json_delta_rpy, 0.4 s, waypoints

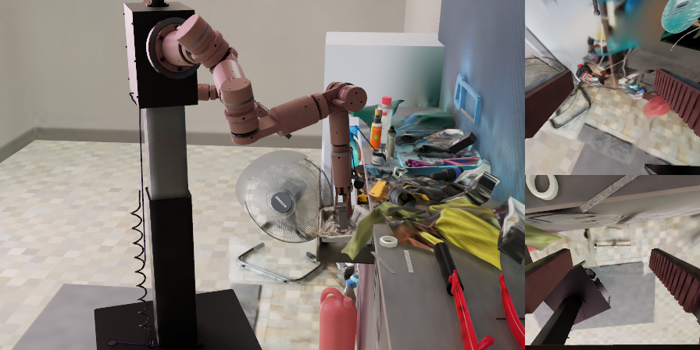R 360 -651 277, 10 -5 -99, -49 -87 0, 81. L 576 470 174, 74 5 -67, 3 -100 -4, 81. Base. Camera -244 -1976 928, 26 90 -34, 96 -28 0

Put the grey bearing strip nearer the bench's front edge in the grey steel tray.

{"right": {"position": {"x": 0.4, "y": -0.1, "z": 0.2}, "rotation": {"roll": 0.0, "pitch": -0.5, "yaw": 0.0}}, "left": {"position": {"x": -0.5, "y": -0.1, "z": -1.0}, "rotation": {"roll": 0.0, "pitch": 0.1, "yaw": 0.0}}, "base": {"forward": 19.6, "left": 0.8, "turn_left": 1.1}}
